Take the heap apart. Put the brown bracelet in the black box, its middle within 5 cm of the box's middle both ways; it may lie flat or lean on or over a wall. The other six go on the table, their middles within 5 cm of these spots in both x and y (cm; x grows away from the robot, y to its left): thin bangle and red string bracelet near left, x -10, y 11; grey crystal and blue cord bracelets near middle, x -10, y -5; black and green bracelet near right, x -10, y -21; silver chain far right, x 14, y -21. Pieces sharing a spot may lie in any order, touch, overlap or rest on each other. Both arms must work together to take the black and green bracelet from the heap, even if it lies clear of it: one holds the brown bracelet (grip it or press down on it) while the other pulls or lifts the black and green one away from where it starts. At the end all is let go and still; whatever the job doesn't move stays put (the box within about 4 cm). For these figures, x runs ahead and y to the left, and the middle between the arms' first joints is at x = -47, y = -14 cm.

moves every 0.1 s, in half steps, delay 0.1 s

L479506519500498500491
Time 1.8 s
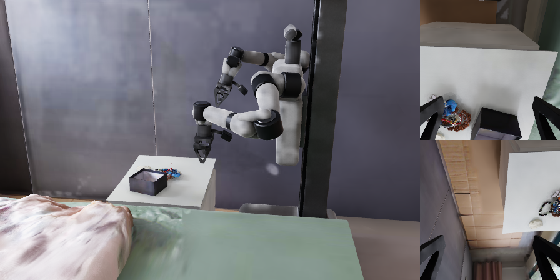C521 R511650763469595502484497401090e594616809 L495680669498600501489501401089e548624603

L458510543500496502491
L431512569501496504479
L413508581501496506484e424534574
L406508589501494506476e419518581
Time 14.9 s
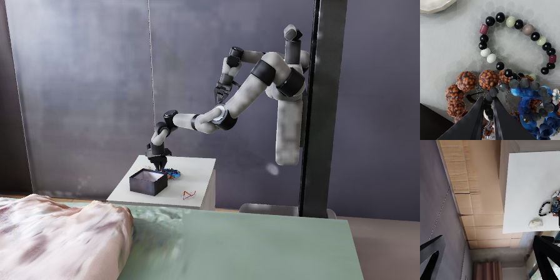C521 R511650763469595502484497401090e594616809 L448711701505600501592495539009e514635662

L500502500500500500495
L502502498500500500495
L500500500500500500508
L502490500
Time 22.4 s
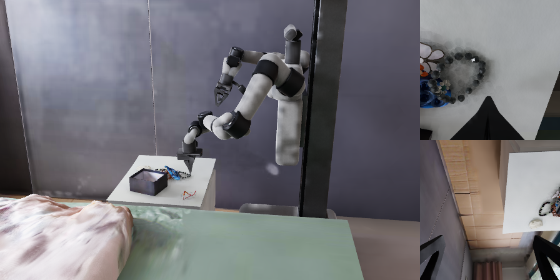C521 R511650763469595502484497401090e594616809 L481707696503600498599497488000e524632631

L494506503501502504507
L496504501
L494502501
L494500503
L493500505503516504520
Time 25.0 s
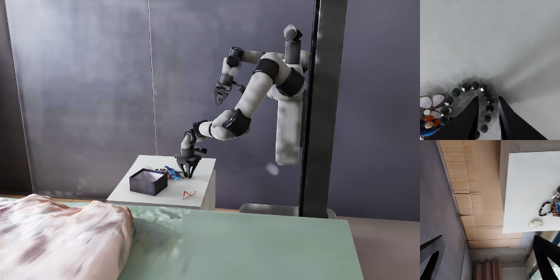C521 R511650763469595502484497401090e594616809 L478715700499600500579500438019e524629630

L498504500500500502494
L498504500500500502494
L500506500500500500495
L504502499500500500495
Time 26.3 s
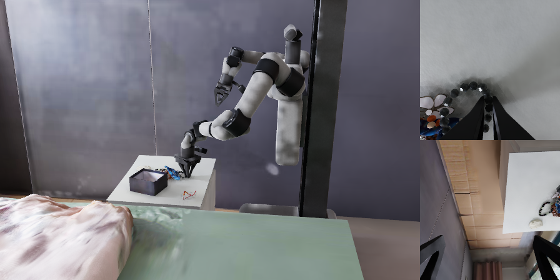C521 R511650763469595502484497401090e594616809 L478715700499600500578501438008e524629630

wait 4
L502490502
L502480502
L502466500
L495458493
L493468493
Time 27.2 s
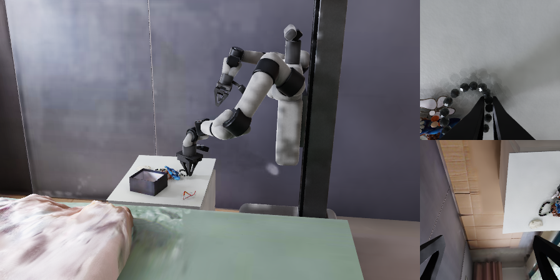C521 R511650763469595502484497401090e594616809 L480712701498600501578502437008e525629629

L493482495
L495492495
L497492494
L497492494
L497492496
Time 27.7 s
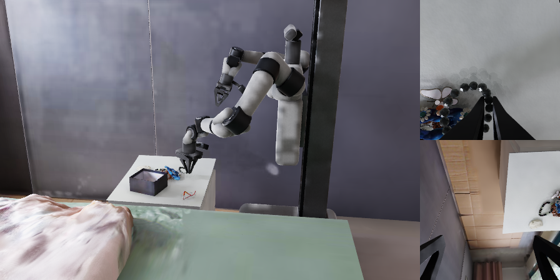C521 R511650763469595502484497401090e594616809 L479710700498600501578502437008e525627628

L494492499
L494494499
L496496501
hold
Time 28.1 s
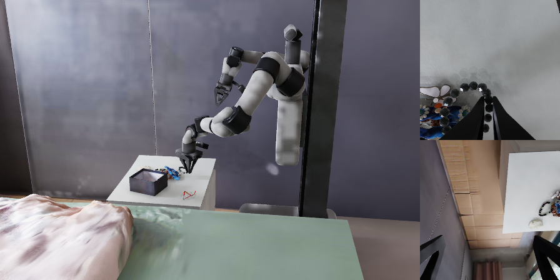C521 R511650763469595502484497401090e594616809 L479710700498600500578501438008e524626628

hold
L524500499501502490500
L548500495501502478500
L562506493502502473500
L563516491502502473500
L538526495502502484500
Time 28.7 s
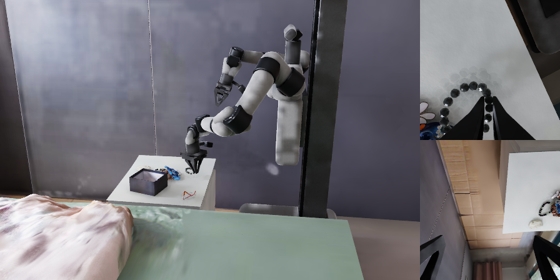C521 R511650763469595502484497401090e594616809 L488710699513599501577490437008e525626627

L514534498501500494500
L500526498
L497514505
L495506507503500504514
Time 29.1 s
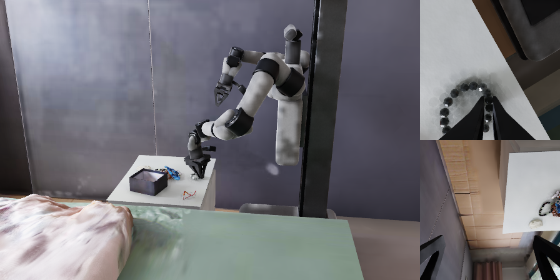C521 R511650763469595502484497401090e594616809 L493715697520598500576485437008e526628626

L495506505502500502510
L495506505502500502507
L495506505
L496506503
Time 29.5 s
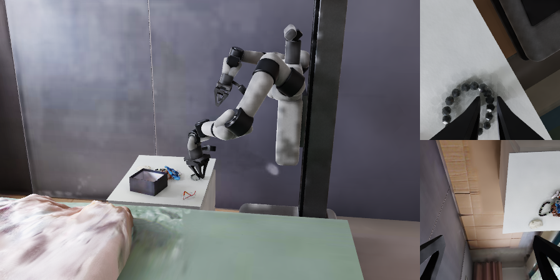C521 R511650763469595502484497401090e594616809 L493714698520598500576485436016e526628626

L496506503
L496506503
L498506502
L498506502
L498506502
L498506502
L498506502
L498506502
L498506502
L498506502
L498506502
L498506502
L498506502
L498506502
L492480501
L488456502
L466426501503480504500
L443412496503458506500
L432434494503442508500
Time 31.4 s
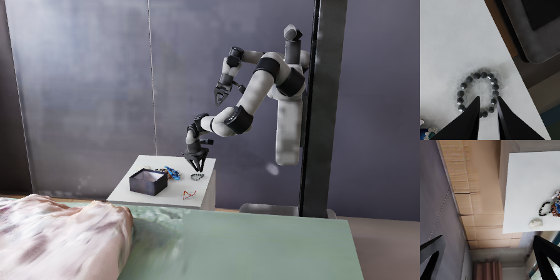C521 R511650763469595502484497401090e594616809 L488705699518598504582488444017e526626626

L443464496505436503500
L448484502505434503500
L451492507507436503500
L449492508507436505500
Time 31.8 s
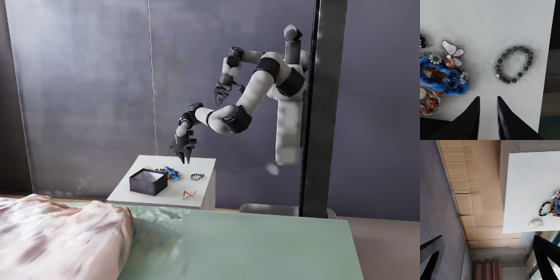C521 R511650763469595502484497401090e594616809 L475697697510599513599492486017e524626627

L446492504507434505500
L449496508507434503505
L449500509507434503505
L462516514507450503500
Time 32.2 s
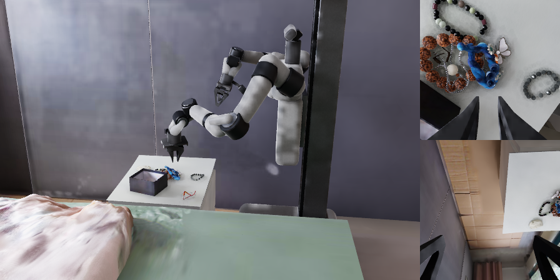C521 R511650763469595502484497401090e594616809 L463695697498598518594496534020e523634634

L472532516504466501500
L487538510502482500500
L495530507
L496516503
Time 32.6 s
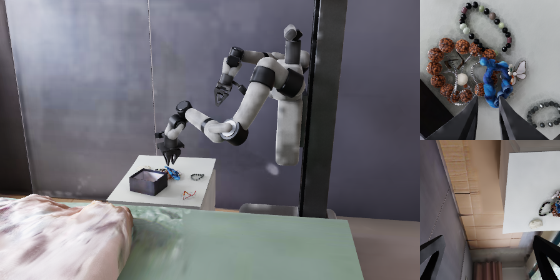C521 R511650763469595502484497401090e594616809 L459700700494598520585494552021e523643642

L494510501
L494502499
L493500497
L493500497
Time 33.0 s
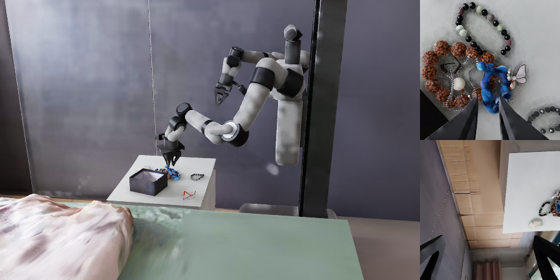C521 R511650763469595502484497401090e594616809 L459702701494598521585494552021e524644643

L495500497
L495500497
L495500497
L495498497
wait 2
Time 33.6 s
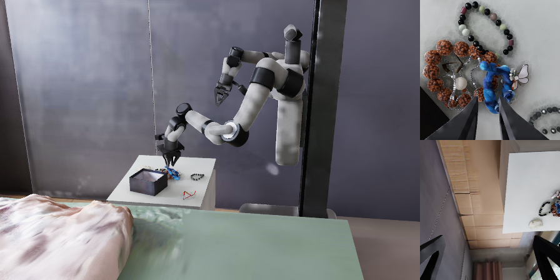C521 R511650763469595502484497401090e594616809 L459702700493598520585495553021e524645643

hold
L496512503
L493524509500502500500
L498532512
L501532510
L501526508
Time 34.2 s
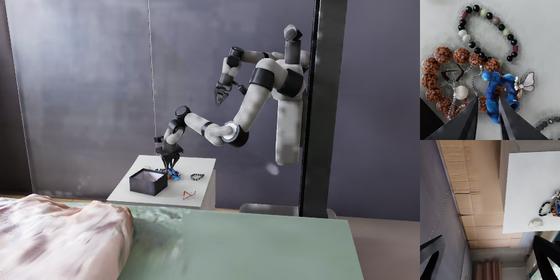C521 R511650763469595502484497401090e594616809 L457706701493598520585495552021e524646645

L501522506
L501514506
L501510504
L500506502500500500495
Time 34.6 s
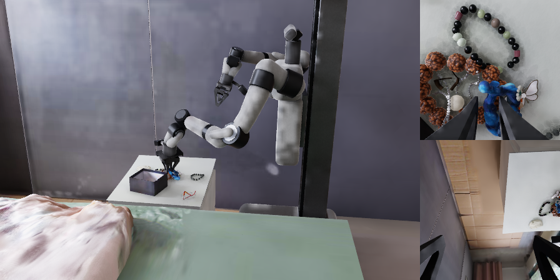C521 R511650763469595502484497401090e594616809 L457710702493598520585495552021e525648647

L502504500500500500495
L502502500500500500492
L500502500500500500493
L500502500500500500494
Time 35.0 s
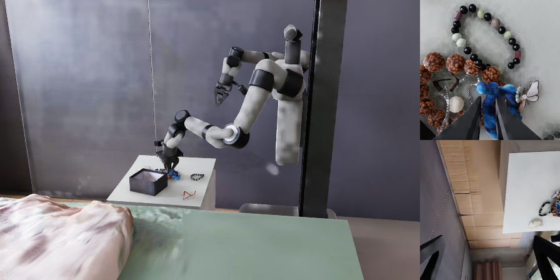C521 R511650763469595502484497401090e594616809 L457710702493598520585495552013e525648647

L500500500500500500495
L500500502500500500495
L500500500500500500495
L500500502500500500506
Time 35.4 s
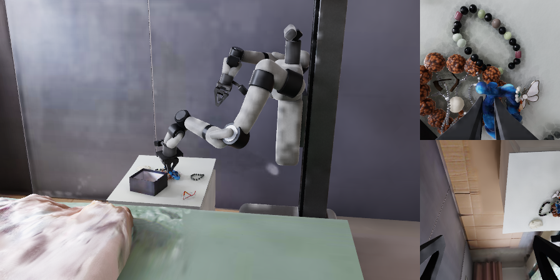C521 R511650763469595502484497401090e594616809 L457710702493598520585495552011e525648647

hold
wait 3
L502492498
L502482500
L502470502
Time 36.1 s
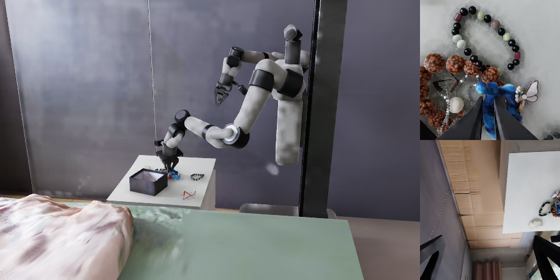C521 R511650763469595502484497401090e594616809 L457710703493598521585495552011e525648647

L502462500
L511460492
L523466491
L523486493
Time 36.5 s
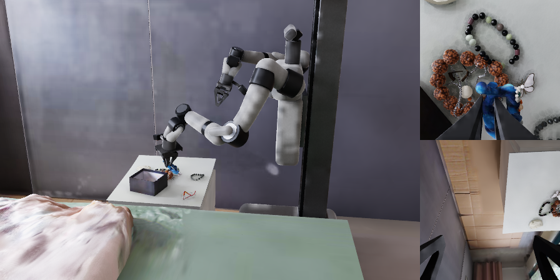C521 R511650763469595502484497401090e594616809 L457702701490597520585498553011e524646645

L514498498
L510502503
L509500507
L509500507
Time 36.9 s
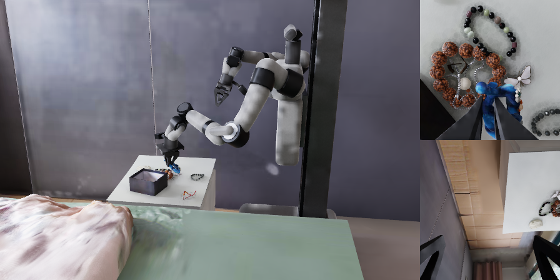C521 R511650763469595502484497401090e594616809 L458701700491598520585497553011e524645643

L507500503
hold
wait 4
L518502485497498490500
L534504471495494482500
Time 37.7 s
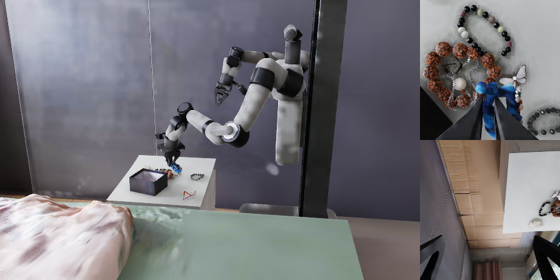C521 R511650763469595502484497401090e594616809 L460702700493598520585495553011e524644642

L555512446492490471500
L573520431489486463500
L545538437487490478500
L513552454491492491500
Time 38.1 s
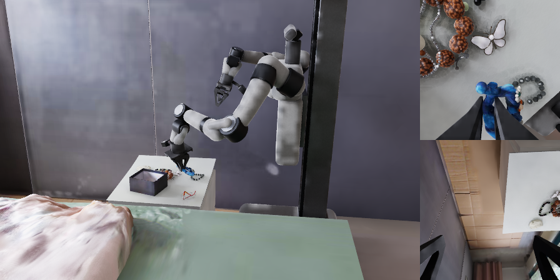C521 R511650763469595502484497401090e594616809 L473705693513598517579479558011e522638637

L503552481495496497500
L506546497e499506508
L501524504e495496507
L496510501
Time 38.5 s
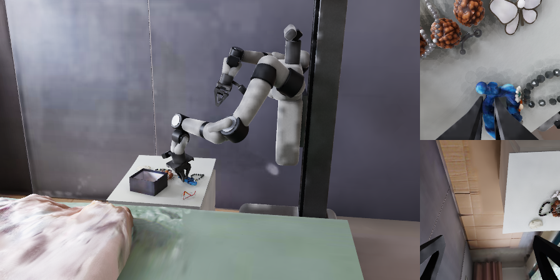C521 R511650763469595502484497401090e594616809 L475714688517598514576478561011e523637636

L492504499499500504514
L495506497498500502511
L496504499498500502507
L498504500
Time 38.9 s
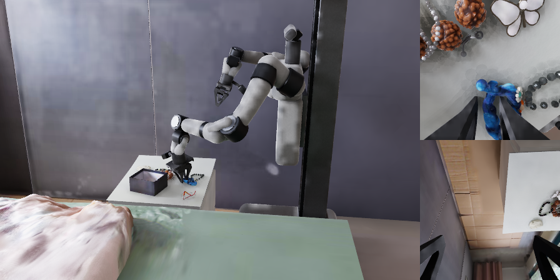C521 R511650763469595502484497401090e594616809 L474714688516598514577479561021e522637637

L496504501
L496504501
L493480495
L491458491
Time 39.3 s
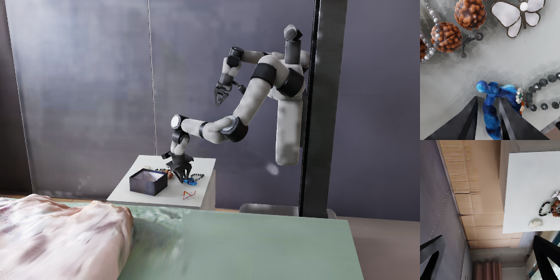C521 R511650763469595502484497401090e594616809 L474714688516598513577479561021e522636636

L495430477499518506500
L497420454497534510500
L507434434494548515506e509372434
L507448424492554517506e523376436
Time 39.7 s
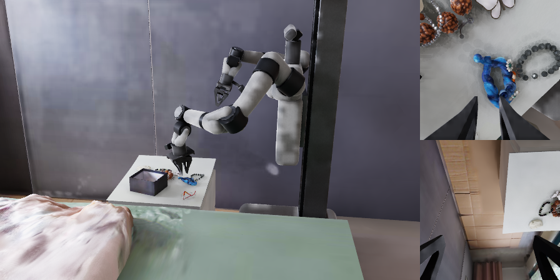C521 R511650763469595502484497401090e594616809 L475703683513599510587484546022e522624629

L513456423492556517508
L509456424493556519505
L509462434492548517505
L506466445494540515500
